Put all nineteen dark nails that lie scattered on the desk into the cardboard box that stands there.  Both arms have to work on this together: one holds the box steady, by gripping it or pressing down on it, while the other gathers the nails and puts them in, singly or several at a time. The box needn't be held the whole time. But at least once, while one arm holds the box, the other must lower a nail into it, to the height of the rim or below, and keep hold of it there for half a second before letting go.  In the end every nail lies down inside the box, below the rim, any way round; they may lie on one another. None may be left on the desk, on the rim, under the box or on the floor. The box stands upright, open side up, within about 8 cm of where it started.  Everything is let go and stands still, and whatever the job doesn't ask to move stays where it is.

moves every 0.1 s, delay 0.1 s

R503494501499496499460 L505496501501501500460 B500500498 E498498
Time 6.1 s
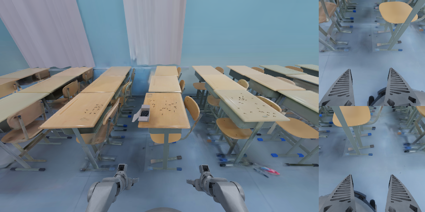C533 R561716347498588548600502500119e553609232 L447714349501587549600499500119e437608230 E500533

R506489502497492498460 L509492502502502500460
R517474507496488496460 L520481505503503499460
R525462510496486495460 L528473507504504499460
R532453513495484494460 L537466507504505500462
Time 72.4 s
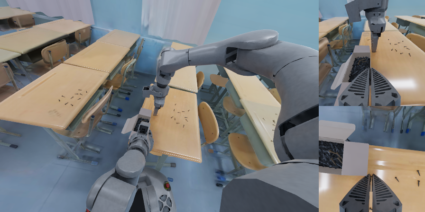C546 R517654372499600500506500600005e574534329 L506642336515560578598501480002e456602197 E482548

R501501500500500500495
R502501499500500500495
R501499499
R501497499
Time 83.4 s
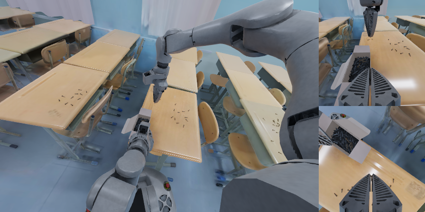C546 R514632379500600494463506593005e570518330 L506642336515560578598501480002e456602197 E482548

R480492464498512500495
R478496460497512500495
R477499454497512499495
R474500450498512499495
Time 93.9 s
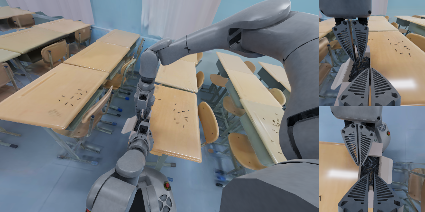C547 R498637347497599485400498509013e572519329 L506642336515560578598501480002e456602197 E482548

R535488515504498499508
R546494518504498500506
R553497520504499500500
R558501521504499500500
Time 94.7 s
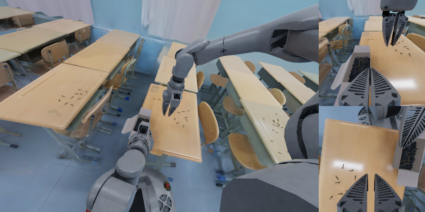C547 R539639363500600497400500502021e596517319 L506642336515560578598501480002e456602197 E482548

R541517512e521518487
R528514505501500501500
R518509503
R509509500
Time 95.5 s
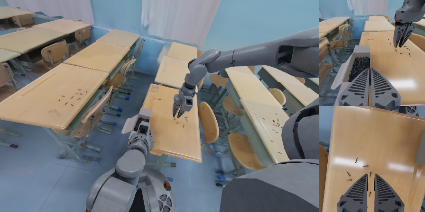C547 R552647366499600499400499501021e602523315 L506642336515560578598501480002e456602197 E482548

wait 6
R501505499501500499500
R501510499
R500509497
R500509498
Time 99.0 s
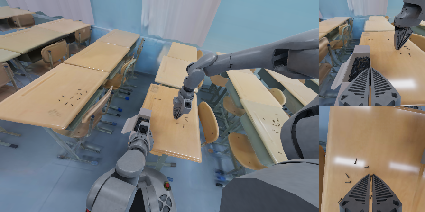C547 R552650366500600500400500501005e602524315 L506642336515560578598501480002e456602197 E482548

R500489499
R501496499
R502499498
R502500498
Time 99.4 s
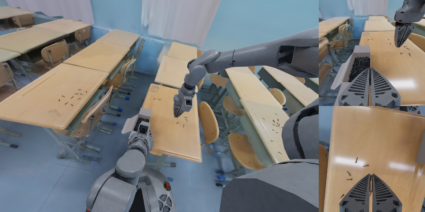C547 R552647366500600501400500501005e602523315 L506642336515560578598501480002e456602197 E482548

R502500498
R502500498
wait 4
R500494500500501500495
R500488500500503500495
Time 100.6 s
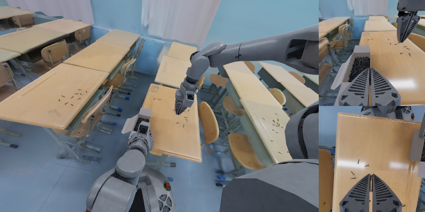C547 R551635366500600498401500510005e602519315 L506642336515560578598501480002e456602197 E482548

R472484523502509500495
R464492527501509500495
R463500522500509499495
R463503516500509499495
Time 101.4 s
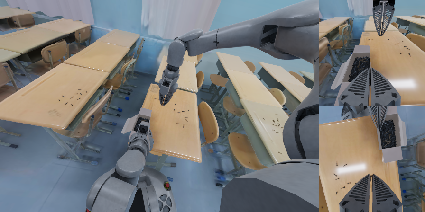C547 R523631371500600499407500537005e586515324 L506642336515560578598501480002e456602197 E482548

R457499459501510500495
R456498459501509500495
R464504466501508499495
R472510473501508499495
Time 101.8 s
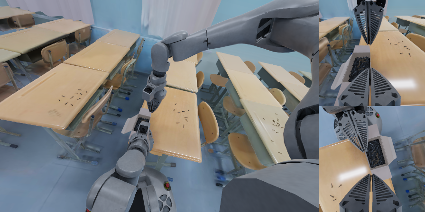C547 R507631355500600500413500549005e581514327 L506642336515560578598501480002e456602197 E482548

R481521482500507500495
R488529488500506500495
R494528493500506500514
R497521497500505500509
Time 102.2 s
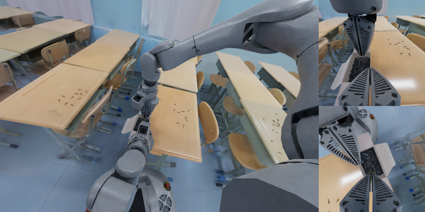C547 R501640350500600500418500557006e575517329 L506642336515560578598501480002e456602197 E482548

R498511500500503500508
R498504501
R497501502
R498500502
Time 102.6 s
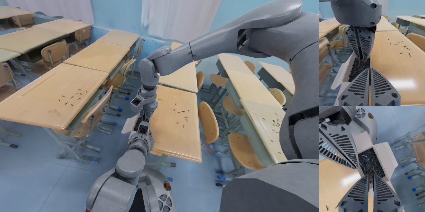C547 R501643349500600499419501559013e574519329 L506642336515560578598501480002e456602197 E482548

R498500501
hold
hold
R500494500500504500500
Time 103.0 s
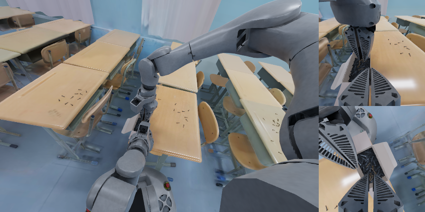C547 R501643350500600500420500559013e574519329 L506642336515560578598501480002e456602197 E482548

R500487500501507500500
R511479504501511500500
R521474506501513500500
R535481510501516500508
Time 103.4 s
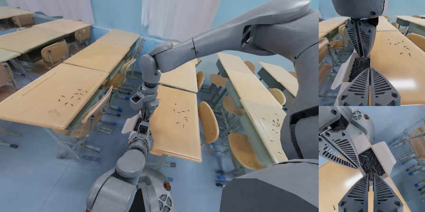C547 R505636350500600500429500570013e579517327 L506642336515560578598501480002e456602197 E482548

R544490511500517500508
R558498513500519500506
R565501514501519500500
R567509514501519501500e550517470
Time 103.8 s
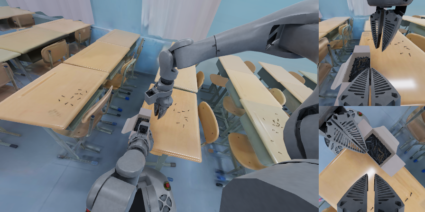C547 R526635353501600499448501585021e593517320 L506642336515560578598501480002e456602197 E482548

R565516515501519501500e545523468
R560522508499518500500
R551521507499516500500
R534515507500513500500
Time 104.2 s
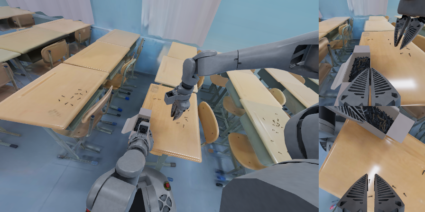C547 R549642358500600500470500595021e607522311 L506642336515560578598501480002e456602197 E482548

R523510504500511500500
R511510501500506500500
R505512500
R502509499
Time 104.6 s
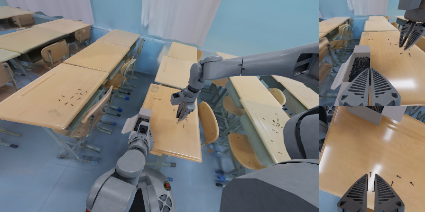C547 R555646359500600501479499598021e610525308 L506642336515560578598501480002e456602197 E482548

R500504499
hold
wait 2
R498505500
R498510499
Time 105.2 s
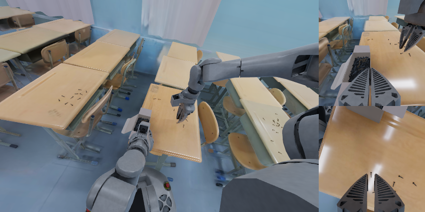C547 R555648359500600501479499598021e609526308 L506642336515560578598501480002e456602197 E482548

R500510498
R500509498
R499509500
R500506500
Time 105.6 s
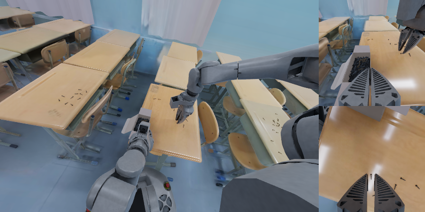C547 R555651359500600501479499598021e609527309 L506642336515560578598501480002e456602197 E482548

R500505499
R500505500
R500505500
R500504500
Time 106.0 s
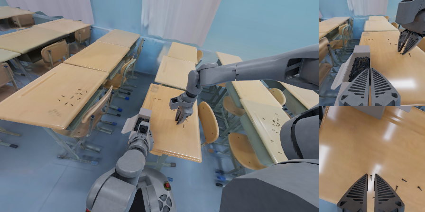C547 R555653359500600501479500598021e608528309 L506642336515560578598501480002e456602197 E482548

R500502499
R499501499
R499501500499500500496
hold
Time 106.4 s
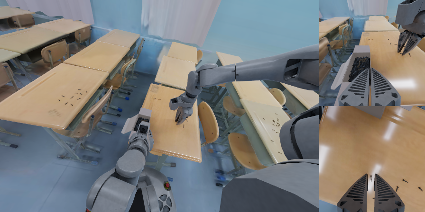C547 R555654359500600500479500598020e608528309 L506642336515560578598501480002e456602197 E482548

hold
hold
hold
hold
R500500499500500500483
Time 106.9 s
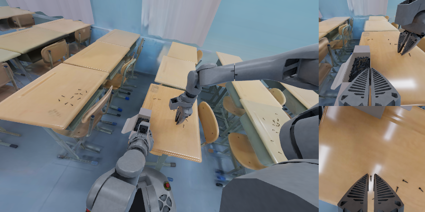C547 R555654359500600500479500598017e608528310 L506642336515560578598501480002e456602197 E482548

R501500500500500500483
R501500500500500500495
R501500501500500500495
R501500501500500500495
R501498501
R501497500
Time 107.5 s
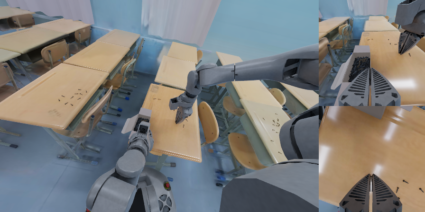C547 R555654359500600499479501598005e608528309 L506642336515560578598501480002e456602197 E482548

R500492500
R500487500
R501484502
R501484502
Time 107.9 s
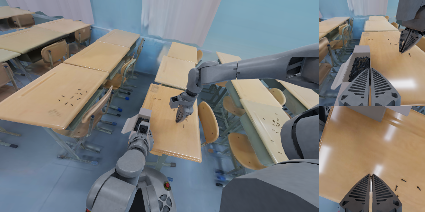C547 R554650358500600499478501598005e609527309 L506642336515560578598501480002e456602197 E482548

R501489502
R501496501
hold
hold
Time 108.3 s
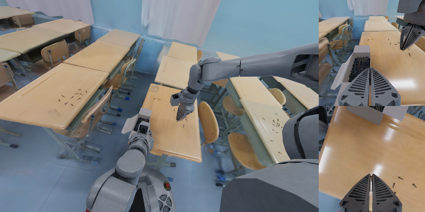C547 R554647358500600499479501598005e609526308 L506642336515560578598501480002e456602197 E482548

hold
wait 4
R495497500
R490494498499500500495
R474488495498501501495
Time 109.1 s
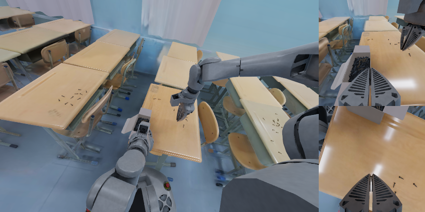C547 R553646358500600499479501598005e607525310 L506642336515560578598501480002e456602197 E482548

R464483492497501501495
R453479487496500500495
R446477485496500500495
R441482483496501500495
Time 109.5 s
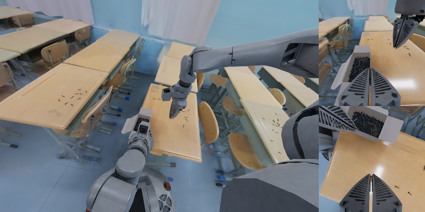C547 R535637355498600495481505598005e598523318 L506642336515560578598501480002e456602197 E482548

R439489483496501500495
R439497482495500499495e450514525
R439502482495500499495e447518522
R449509480494501499495
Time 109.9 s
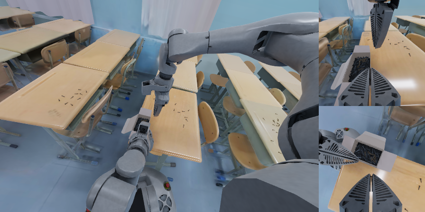C547 R510632350498599490483509598005e581524327 L506642336515560578598501480002e456602197 E482548

R455510484495501500495
R467516488496501501495
R476523490496501501495
R487523493497501500514
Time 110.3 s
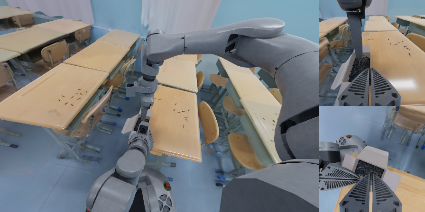C547 R497638347497599485485514598005e568530331 L506642336515560578598501480002e456602197 E482548

R492518494497500501509e490506501
R495510496498500501508e495500501
R495502500
R496499499
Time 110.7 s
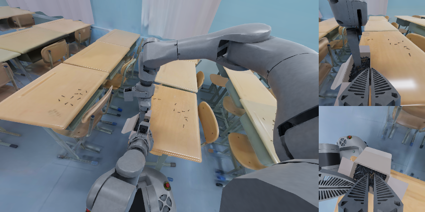C547 R495643346497599483485516598013e565532331 L506642336515560578598501480002e456602197 E482548

R497499498
R497499499
R498499499
hold
hold
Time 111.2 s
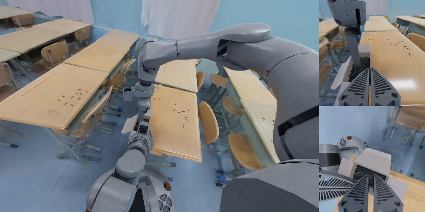C547 R495643346497599483485516598013e565531331 L506642336515560578598501480002e456602197 E482548

hold
R499495499500496500500
R500489499501492500500
R508482503503487501500
R514477504503485501500
R526481507503484501508
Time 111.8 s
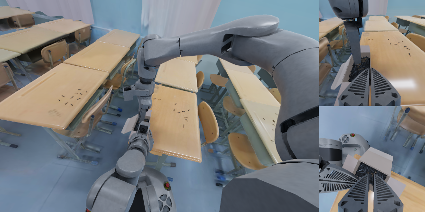C547 R497637345499599484469514594013e570526330 L506642336515560578598501480002e456602197 E482548

R534488509503482501508
R546494510503481502506
R553496511504480502500
R558497510504480502500
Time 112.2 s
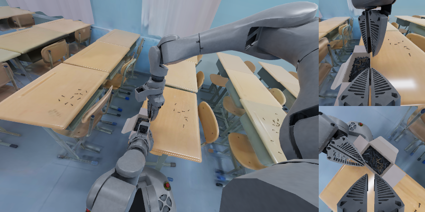C547 R516635348502599489444510583021e585519325 L506642336515560578598501480002e456602197 E482548

R560497510503479503500
R560502510503479503500
R558508511503480503500
R557513510503481502500
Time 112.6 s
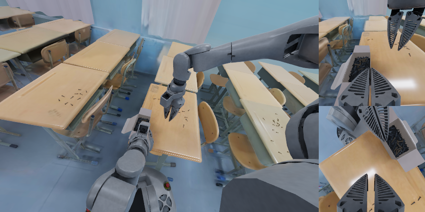C547 R541637352502600494422505562021e603518313 L506642336515560578598501480002e456602197 E482548

R557516510503482502500
R548515508503484502500
R541512506502486502500
R527508505502488502500
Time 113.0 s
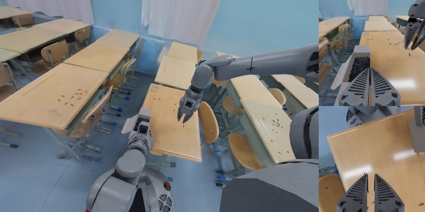C547 R561643355501600498409502541021e614522303 L506642336515560578598501480002e456602197 E482548

R518506503501490501500
R508508501501495501500e500497499
R504511500e498496503
R501505504
